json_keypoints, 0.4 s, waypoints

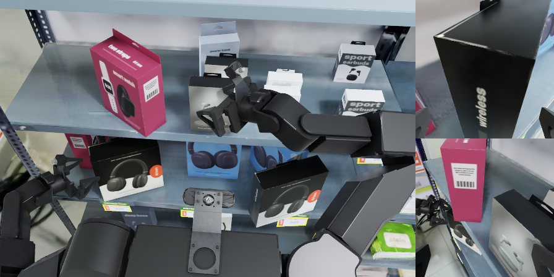R 338 6 558, 52 77 -38, 83 -55 2, 94. L 401 414 168, 73 -63 -27, -66 -75 -1, 98. Camera -257 -20 1124, 65 4 -76, 7 -100 0
{"right": {"points": [276.0, -86.1, 603.9, 290.7, 37.5, 557.3, 385.6, -25.6, 559.5]}, "left": {"points": [313.5, 489.7, 200.4, 362.2, 369.6, 167.5, 439.7, 458.4, 169.0]}}

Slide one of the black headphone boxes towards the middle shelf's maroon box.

{"right": {"points": [255.6, -208.6, 497.9, 283.0, -81.5, 468.9, 367.2, -157.9, 445.7]}, "left": {"points": [232.9, 390.5, 135.9, 331.2, 303.0, 110.9, 361.3, 418.2, 109.2]}}
